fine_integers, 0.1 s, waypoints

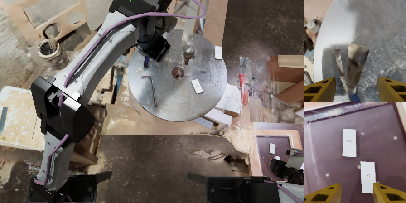R 86 -559 -340, 48 -10 -87, -23 -97 -2, 36. L 421 -1 26, 19 -18 -96, -60 -80 3, 48. Camera 81 7 627, 27 -1 -96, 1 -100 1
8599,-55928,-33989,29779,-3495,7826,3553,42146,-60,2607,28511,-9536,3665,4761

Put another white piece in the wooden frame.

9921,-55232,-27133,29670,-3467,7837,3610,41659,300,4984,28537,-9456,3490,4832
